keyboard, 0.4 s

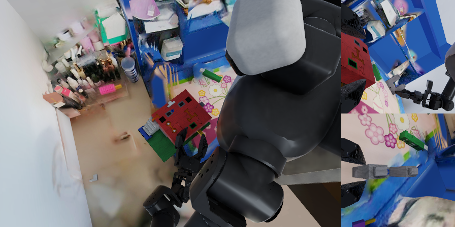R 411 964 618, -68 71 19, 27 0 96, 33. L 101 860 240, 27 -1 96, 84 50 -23, 80. Camera 1000, 0 94 34, 100 0 0

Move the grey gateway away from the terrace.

R> a1 f2 w1 x33
